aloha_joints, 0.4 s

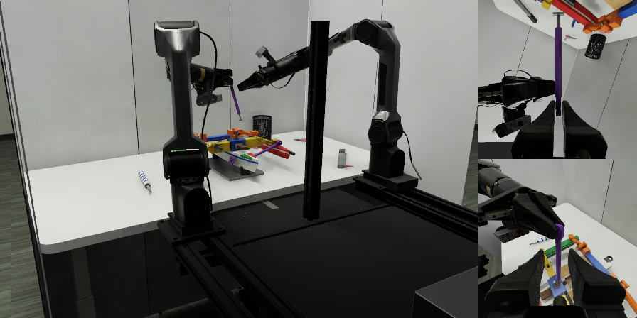R joints 15 96 -66 79 49 -92, 363 -43 280, 33 86 -39, 89 -42 -18, 28. L joints -18 99 -70 88 -49 94, 379 -1 294, 32 -91 -26, 87 39 -30, 6. Camera -816 626 453, 84 -46 -29, -49 -87 -1
[-0.308, 1.731, -1.214, 1.533, -0.851, 1.645, 0.06, 0.268, 1.670, -1.150, 1.382, 0.857, -1.609, 0.29]

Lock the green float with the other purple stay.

[-0.308, 1.731, -1.214, 1.533, -0.849, 1.645, 0.00, 0.310, 1.726, -1.171, 1.422, 0.811, -1.640, 0.29]
